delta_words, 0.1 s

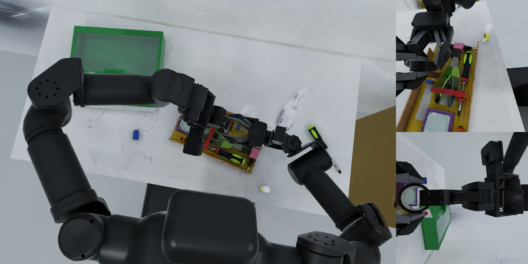R 89 1039 159, -96 0 27, 27 0 96, 51. L 71 1020 164, 40 91 -11, -88 42 24, 20. Camera 1191, 0 99 14, 100 0 0

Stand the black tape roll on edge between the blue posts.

R right 0 tipaway 0 close 35 L right 0 close 20
